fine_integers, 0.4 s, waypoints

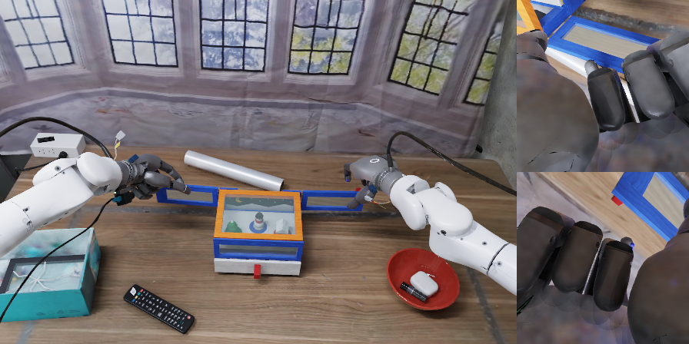R 702 -225 148, 27 0 -96, -96 3 -27, 59, tips -56 -126 238, -53 -201 238, -17 -140 136, 2 -141 135, 18 -144 125. L 685 190 167, -7 -66 -75, 81 40 -43, 47, tips -64 136 229, -62 193 229, -28 144 137, -6 148 132, 11 151 128. Camera -40 31 918, 72 -2 -69, 0 -100 3
70170,-22458,14834,-20454,21097,-2814,5937,-5595,-12647,23772,-5259,-20067,23787,-1674,-14012,13558,222,-14059,13466,1807,-14427,12466,68499,18996,16747,12689,24002,-9487,4654,-6440,13630,22917,-6245,19284,22882,-2762,14387,13658,-616,14766,13245,1138,15146,12786

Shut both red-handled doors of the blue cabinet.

70171,-22473,14854,-20434,21109,-2809,5872,-5595,-12647,23772,-5260,-20068,23787,-1675,-14012,13558,222,-14060,13466,1807,-14427,12465,69407,20453,16476,15529,23420,-6139,5605,-6575,13347,22945,-6385,19630,22914,-2757,14378,13674,-616,14766,13245,1134,15157,12772
